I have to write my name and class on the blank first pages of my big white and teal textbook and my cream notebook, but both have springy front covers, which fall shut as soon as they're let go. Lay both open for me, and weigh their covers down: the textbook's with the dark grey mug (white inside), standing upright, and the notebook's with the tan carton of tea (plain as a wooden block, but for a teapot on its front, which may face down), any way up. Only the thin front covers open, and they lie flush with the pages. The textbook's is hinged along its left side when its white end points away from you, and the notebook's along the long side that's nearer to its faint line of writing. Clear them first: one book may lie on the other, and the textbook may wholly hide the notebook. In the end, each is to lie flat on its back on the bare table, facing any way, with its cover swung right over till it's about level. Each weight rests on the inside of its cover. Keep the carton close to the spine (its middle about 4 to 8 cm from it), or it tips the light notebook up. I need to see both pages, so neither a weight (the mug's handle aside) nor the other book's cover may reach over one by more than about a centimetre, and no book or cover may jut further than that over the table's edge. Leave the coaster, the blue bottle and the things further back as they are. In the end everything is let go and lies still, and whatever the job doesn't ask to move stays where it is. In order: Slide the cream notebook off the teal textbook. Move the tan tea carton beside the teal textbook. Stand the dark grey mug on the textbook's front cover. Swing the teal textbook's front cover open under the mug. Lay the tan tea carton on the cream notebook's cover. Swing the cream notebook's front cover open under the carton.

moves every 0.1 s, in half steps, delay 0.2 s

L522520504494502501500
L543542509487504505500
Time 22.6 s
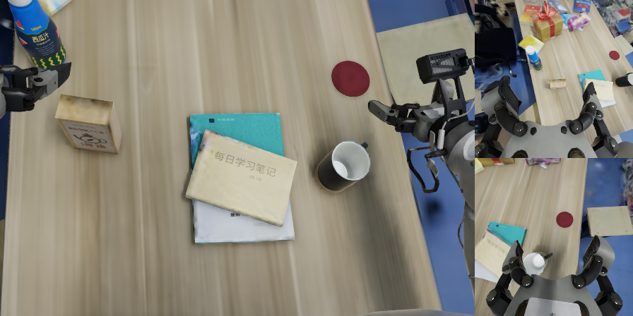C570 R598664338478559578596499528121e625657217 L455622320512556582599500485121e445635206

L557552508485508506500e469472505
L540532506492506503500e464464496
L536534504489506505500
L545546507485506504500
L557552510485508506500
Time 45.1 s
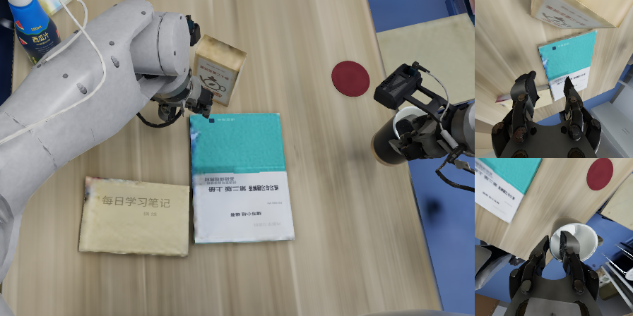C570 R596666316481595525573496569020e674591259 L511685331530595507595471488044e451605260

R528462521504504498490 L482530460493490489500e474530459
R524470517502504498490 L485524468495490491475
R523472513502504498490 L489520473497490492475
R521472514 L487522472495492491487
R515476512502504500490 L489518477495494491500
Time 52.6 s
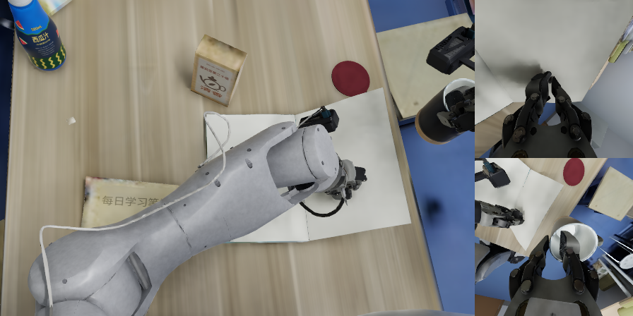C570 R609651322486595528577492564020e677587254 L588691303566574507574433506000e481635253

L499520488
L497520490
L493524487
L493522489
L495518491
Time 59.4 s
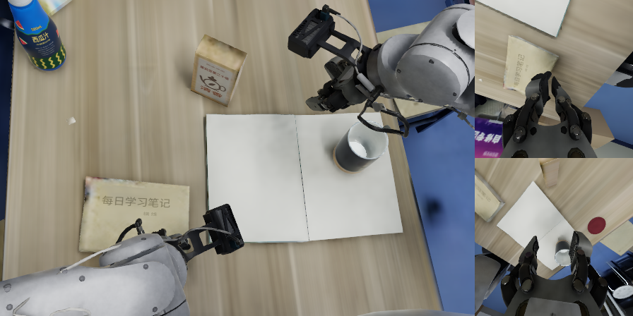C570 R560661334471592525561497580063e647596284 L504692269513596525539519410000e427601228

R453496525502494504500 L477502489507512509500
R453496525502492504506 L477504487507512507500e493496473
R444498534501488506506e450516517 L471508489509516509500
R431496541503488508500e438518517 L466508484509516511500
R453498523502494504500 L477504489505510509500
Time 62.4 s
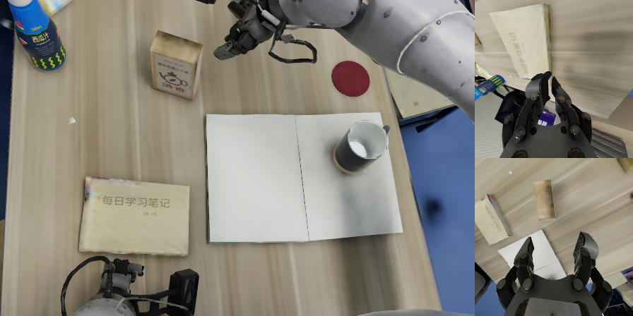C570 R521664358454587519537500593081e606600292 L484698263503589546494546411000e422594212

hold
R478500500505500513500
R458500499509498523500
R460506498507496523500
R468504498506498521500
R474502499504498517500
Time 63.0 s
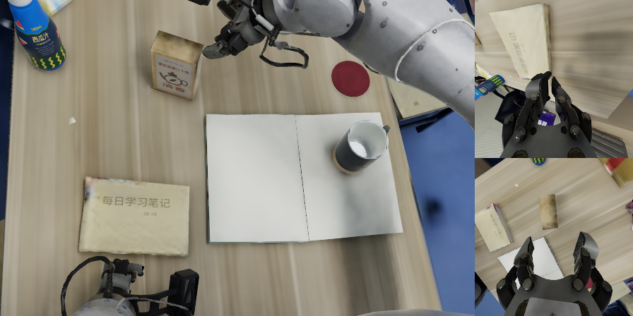C570 R515664358445580522535499594081e607602291 L484698263503589546494546411000e422594212

R488502501501500508500
R490502501501500508500
R484500500503500510500
R486502498503500508500
R488502501503500508500
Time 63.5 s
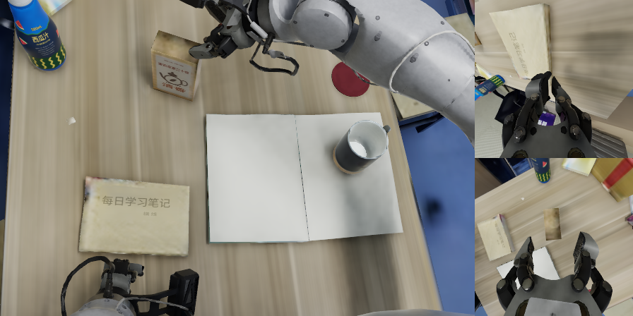C570 R509664358435573524534500594081e608605291 L484698263503589546494546411000e422594212

R488500501503498508500
R488502501501498508500
R492500501
R496500500
hold
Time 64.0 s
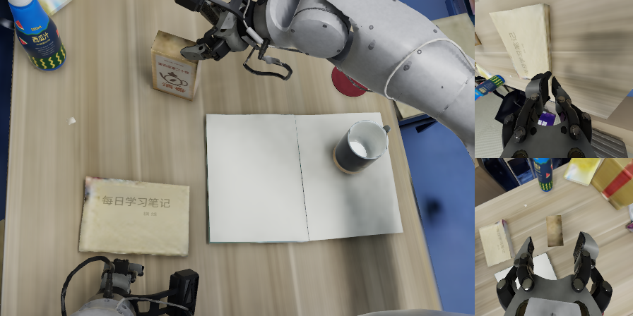C570 R505664358430567524533500594081e607607290 L484698263503589546494546411000e422595212

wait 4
R485526506 L501522506
R471552511 L501544512
R473548503 L503538506
R484544498 L504542504
R490548501 L505552509
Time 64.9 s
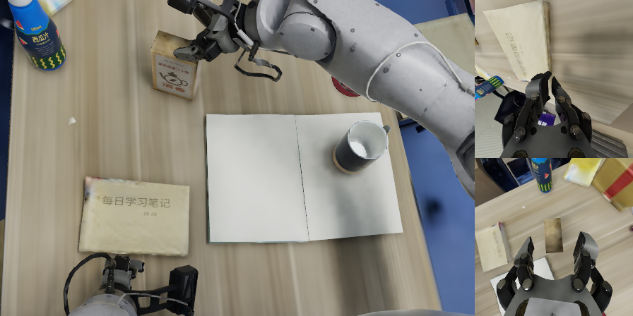C570 R502669359430567525533500594081e601609289 L484702264502589546494546411000e423597215

R494558499 L503550506
R496556496 L504540502
R498534498 L504532500
R500514498 L502528500
R498500500502500500460e506504501 L502516504
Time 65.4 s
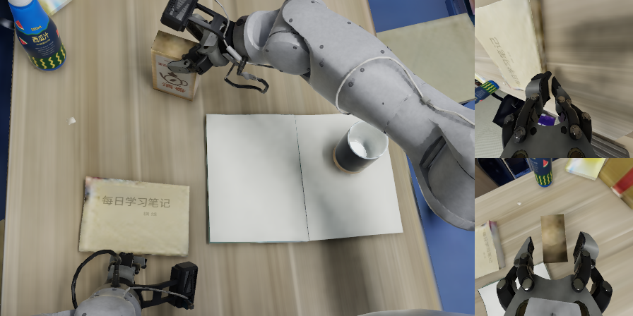C570 R500681360430567524533500594081e591612285 L485712267502589546494546412000e425603220

R500500500502500500460 L503508510
R502500500500500502460 L504502515
R504502500500502500460 L504500521
R502500502500502500460 L502500520
R500500498500500500460 L502500520
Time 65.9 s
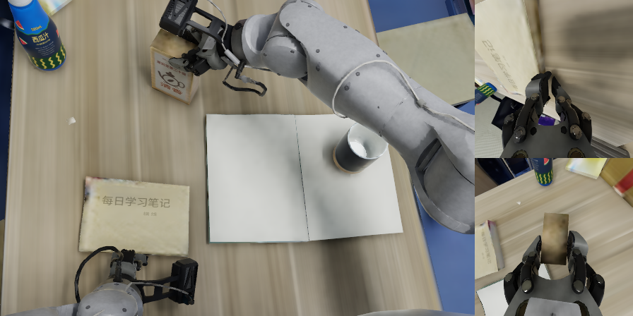C570 R500681359430567525533500594048e590612284 L485715268502589545494545411000e426605222

R500470498500500500460 L502488518
R500440498 L504478515
R500438504 L502478514
R497440494504496500490 L501480512
R494436479504492500490 L500478514
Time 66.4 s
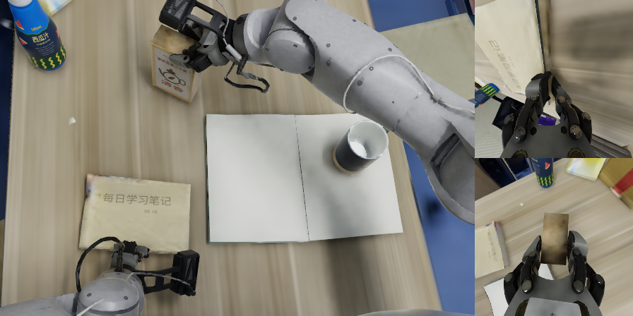C570 R500676359430567525533500594048e595611287 L485713272503589545494545411000e426605223

R490434479504492502490 L500478514
R495454487504494500490 L500470518508502501500e494494483
R497470488 L500462520514502500500e492492479
R497476488502496500490 L502456522520500498500
R495476487 L501452524526498499500
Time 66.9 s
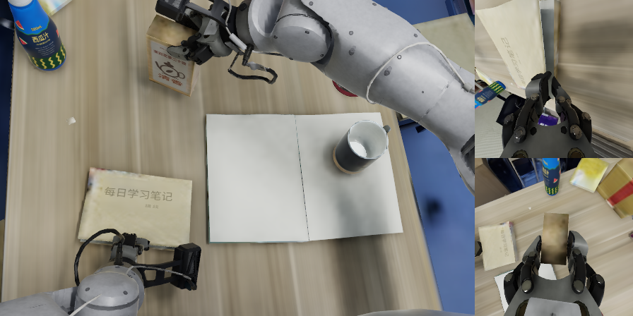C570 R499664354429567522528498596048e602607289 L485707275503587548493548413000e425602221

R495476489502496502490e512504499 L503448530526500499500
R495476487504496502490e512504499 L504446535522500498500
R497484492 L501464526512500499500
R499486492502498500490 L502466536506500499500
R499482492 L500458550
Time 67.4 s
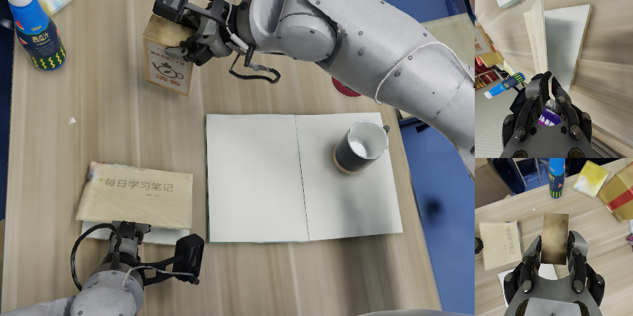C570 R498659351428566521524496597048e605607290 L486695282504576565494565424000e424600218

R497482494 L503462547506500499500
R497482494502498500490 L500470552
R497482492 L495476560
R497482492502496500490 L494472572
R497482492 L492478572
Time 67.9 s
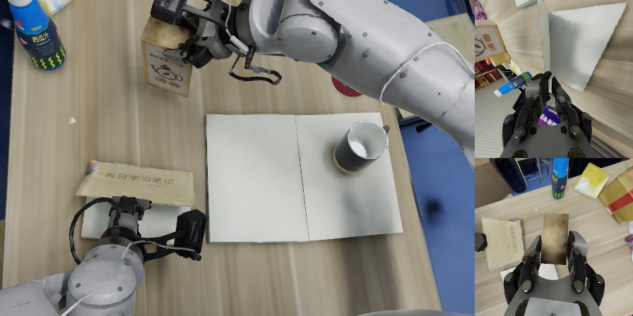C570 R497657349428567520523495597048e607607290 L486688292504575566494566425000e424598219

R499480494502498502490 L490484573
R497482494 L488484569e508512519
R497482494502498500490 L486498569e510518519
R497480492 L484516567
R497480492502496500490 L485520559
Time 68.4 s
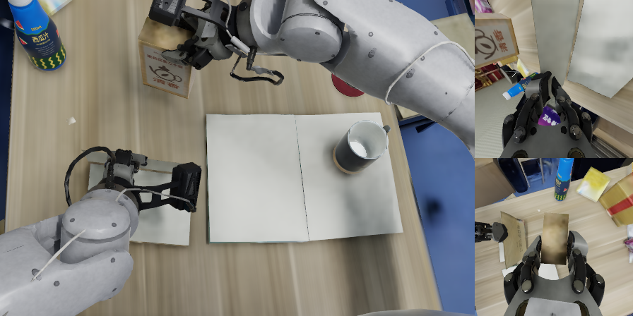C570 R497654346428566519520494598048e608606290 L483683309504574567494567426000e425598225

R497480492 L484530551
R497478490502498500490 L481544548
R497482492 L485536530
R497482494502498502490 L487540511
R499482494 L489544505
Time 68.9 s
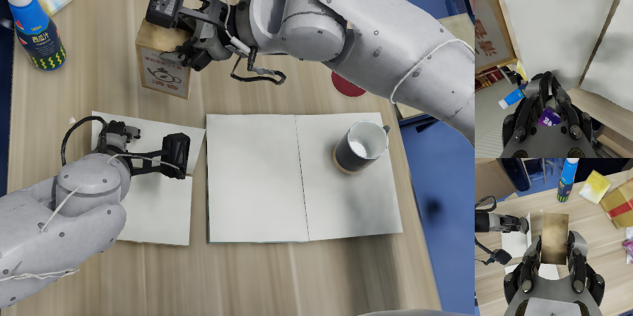C570 R496651344428567517517493598048e609604291 L479690322504574568495568427000e428603231

R497482494502498500490 L486548500
R498486496 L494530499
R498488498 L496524496
R498488496502498502490 L497524494
R498488498 L495526491
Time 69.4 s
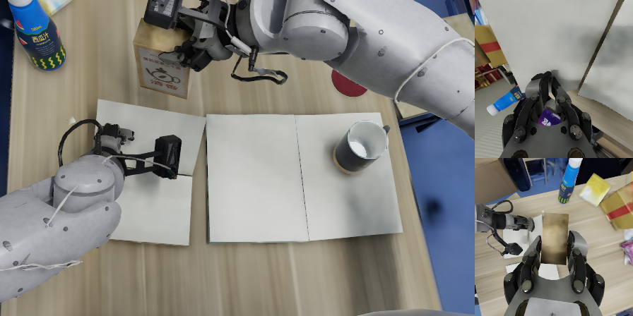C570 R495649342427567517515492598048e609603291 L476698324504573568495568427000e430606232

R498488498 L497522492
R498488498 L497518494
R498488498 L497516494
R498490500 L499516494
R498490500500498500490 L499518494
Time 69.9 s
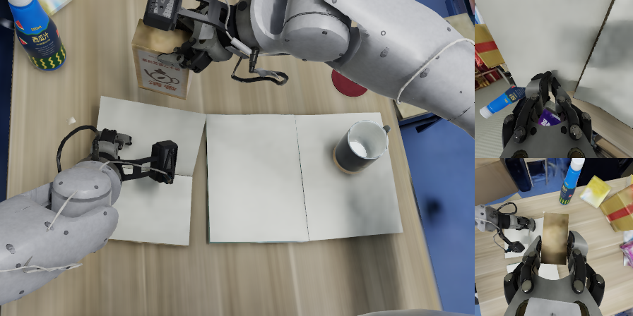C570 R495648341427566516514491599048e610603291 L475703323504573568495568427000e431607232

R500490498 L499516494
R498492500e500506498 L501510494
R498494500e500508498 L502504496
R496496498 L502504498
R496494498 L502504498
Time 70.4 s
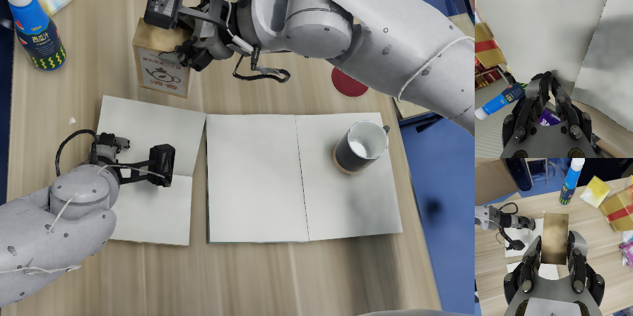C570 R495647341427567516513491599048e610603291 L474705322504574568495568427000e431608232

R498496498 L504504498
L502502498
hold
hold
hold
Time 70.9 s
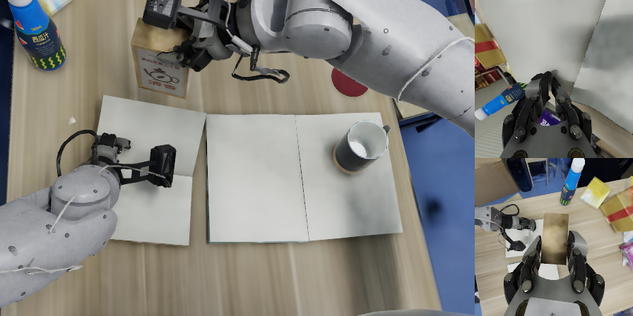C570 R495646341427566516513491599048e610604291 L474705322504574567495568426000e431608232

R501512474502496498490
R500524446502490498490
R501532436502486496490
R504544444502488496490
R504552448502488498490
R504540466500492498490
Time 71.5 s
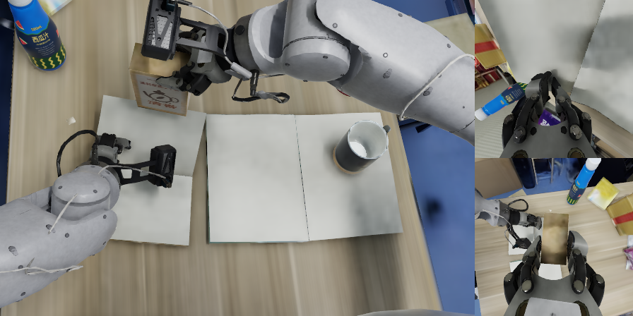C570 R495650332427567512507489599048e612606290 L474705322504574567495568426000e431608232

R504546484
R501556492
R501562488e498536486 L498478480
R499548488e497532488 L497456459
R497534488 L495442453
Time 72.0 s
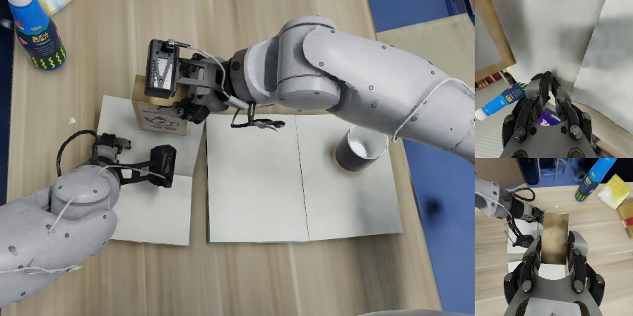C570 R495662326427567510502488599048e614611289 L474705321504574567495567426000e430607232

R497520492 L497462473
R499518488 L481460486500496498514
R498520486 L465448488500492496508
R498522484 L464446494502492496505
R499520490 L461452508503490494506
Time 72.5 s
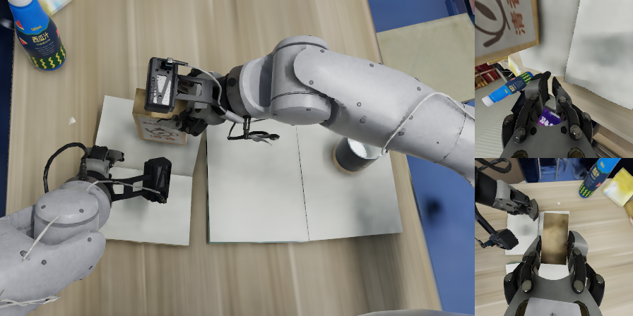C570 R495668324427567510503488599048e614616287 L471695312504575566496566425005e425600224

R499516492 L452454519501488490508
R501516492 L439448525503486490506
R501512494 L458464519503490494500
R500512496 L460466518503488494510
R500512498 L452462519501486490510
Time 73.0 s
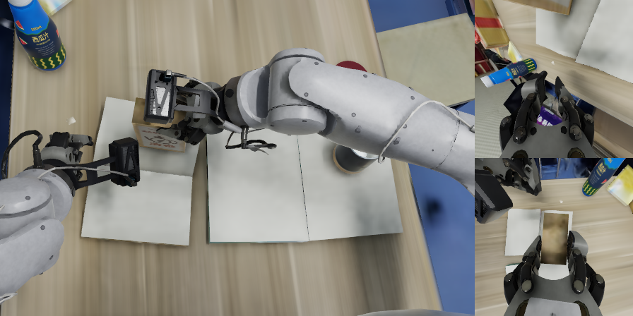C570 R495672322427568510502488599048e614617286 L460685314502574567507566426014e422593216

R500514498 L443456524503486492507
R498510498500500500536 L441456524503480490526
R498506496500500500536 L441456522502474484525
R500504496500500500530 L456466517503480488516
R500504496500500500511 L456466517504478486527
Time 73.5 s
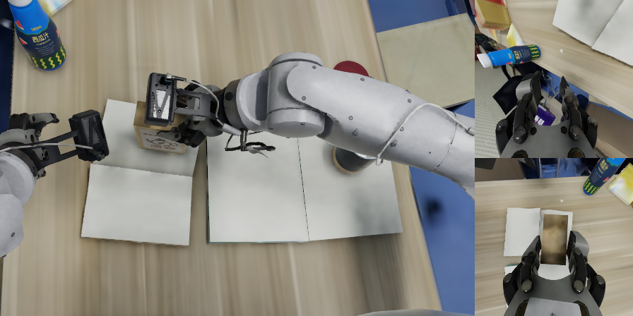C570 R495674322427567510503488599061e613618286 L448677317500575566524565427038e421588212

R500504498 L450464517500472480525
R504482498 L435454523502468482540
R506458499 L437456523502468482528
R506434503 L441460520502468480540
R508424505 L441460520502470482527
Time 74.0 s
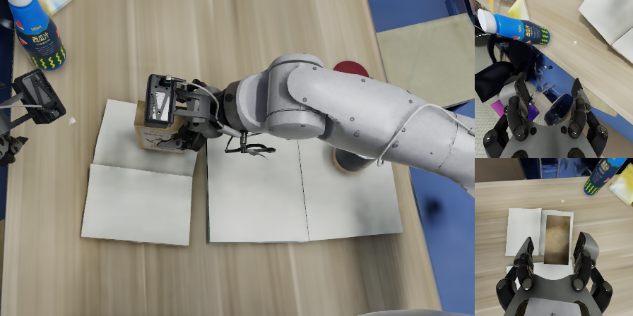C570 R495672320427568510503489599082e614617286 L435669320496575566550558436086e421586209

R506446505 L460470514503480490516
R524454503500504500500e524498499 L481482508502492496500
R544454499498508498500e541500497 L498494504
R542452501498510500500 L498494504
R552466502496512498509 L500494504
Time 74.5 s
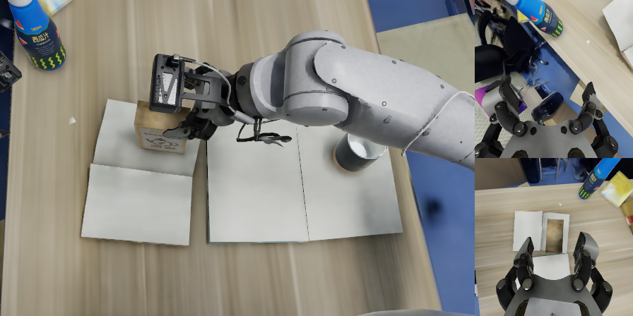C570 R498658320428568511504489599082e619614287 L426664322493576565566553446119e421584208

R564472499496514498509 L500494504
R574474500498516498506 L500494504
R576476501496518498507 L500494504
R577476499496518496507 L500496502
R575476498496516496500e555504478
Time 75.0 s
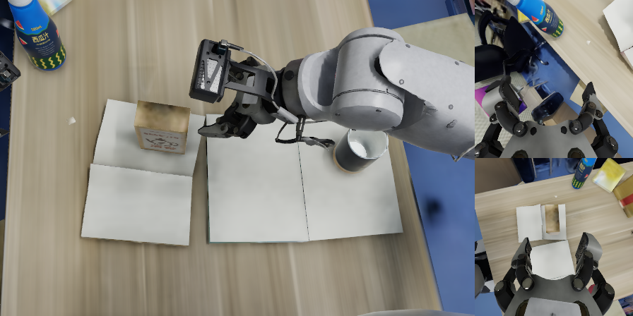C570 R513650320430570517516492598092e632612285 L426663323493575565566553446119e421584208

R573476498496516498507e553504474
R572476500496518498506
R575478498496518496500
R546484499498510498500
R546484501498510498506
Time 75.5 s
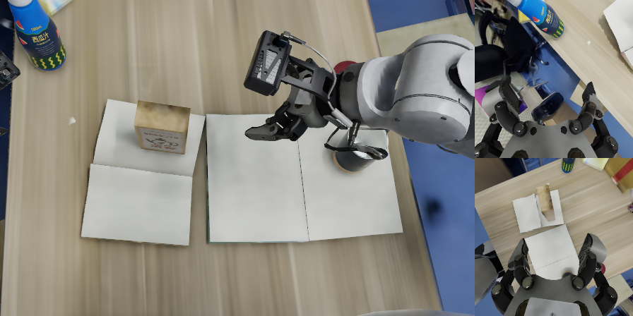C570 R531645319436573524530495595103e645611280 L426663323493575566566553447119e421584208

R561480499496514498506
R574474500498516498500
R576474501498518498507
R577476499496518496507e546492465
R570478500496516496505e540494466
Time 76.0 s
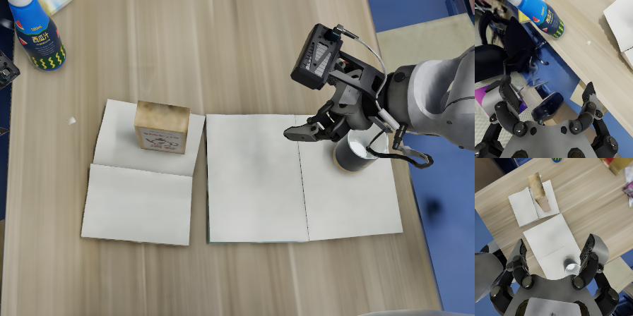C570 R545640318440575529541497591109e655608275 L426663323493575566566553447119e421584208

R544486499498510498500
R536490500498508498506
R536490498498508498506
R536488500498510498500
R530490499498508500500
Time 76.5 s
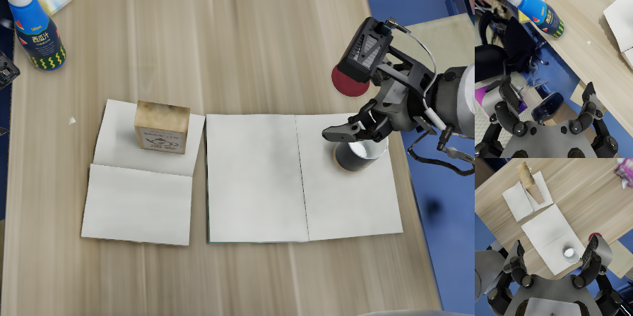C570 R558636318446577533550498587118e663606269 L426663323493575566566553447119e421584208

R524490501
R520492500500504498500
R516494500
R514494500500504500500
R516494502
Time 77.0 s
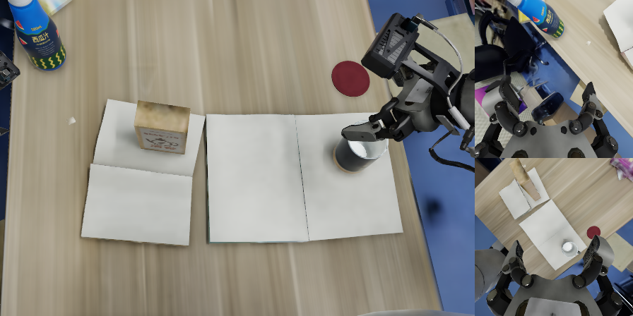C570 R564634318448578535554499584120e667604265 L426663323493575566566553447119e421584208

R514494500500504500500
R510496499
R506498499
hold
hold
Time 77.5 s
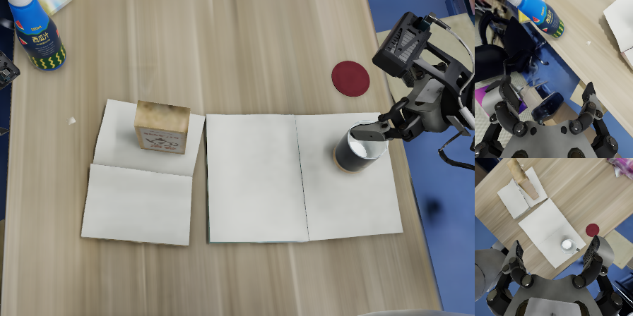C570 R567633317449578536556499583120e668603263 L426663323493575566566553447119e421584208

hold
hold
hold
hold
hold
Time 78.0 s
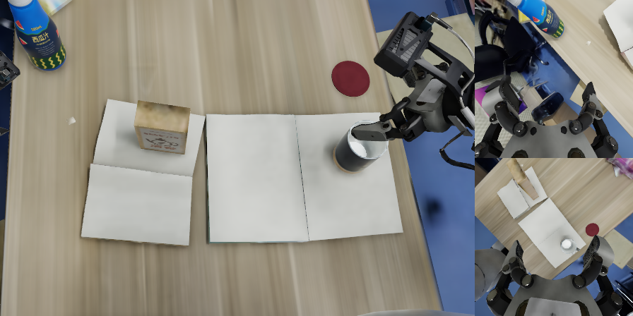C570 R567633317449578536557499582120e669603263 L426663323493575566566553447119e421584208

hold
hold
hold
hold
hold
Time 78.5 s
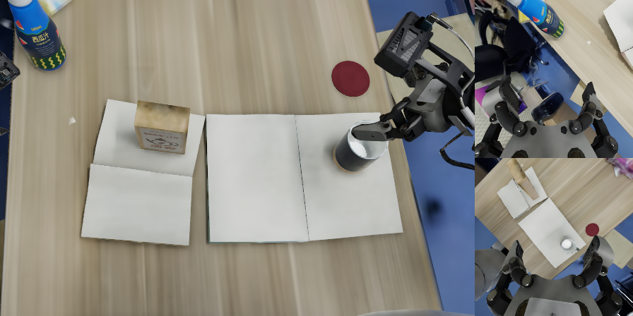C570 R567633317449578536557499582120e669603263 L426663323493575566566553447119e421584208

hold
hold
hold
hold
hold
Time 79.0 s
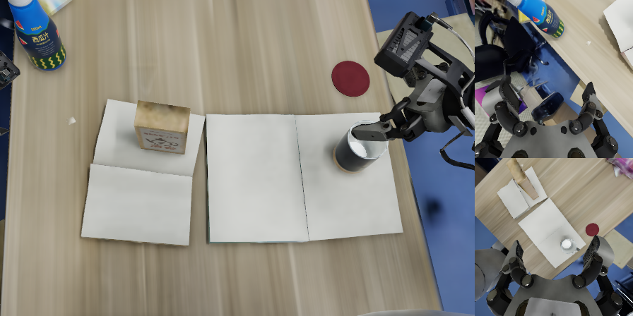C570 R567633317449578536557499582120e669603263 L426663323493575566566553447119e421584208

done
